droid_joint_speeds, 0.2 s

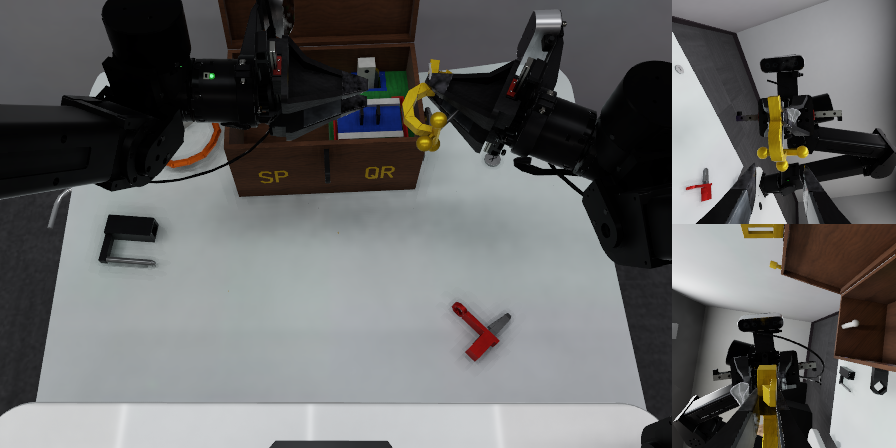R joints 10 92 30 64 -52 81, 347 -107 256, 48 88 1, 16 -7 -99, 12. L joints -24 108 59 43 66 -68, 338 -31 262, -3 -100 -4, -25 -3 97, 33. Camera 5 2 691, 43 -2 -90, -5 -100 0

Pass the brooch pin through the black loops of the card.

[0.03, 0.35, 0.07, 0.66, -0.02, 0.20, 1.00, 0.00, 0.00, 0.00, 0.00, 0.00, 0.00, 0.61]
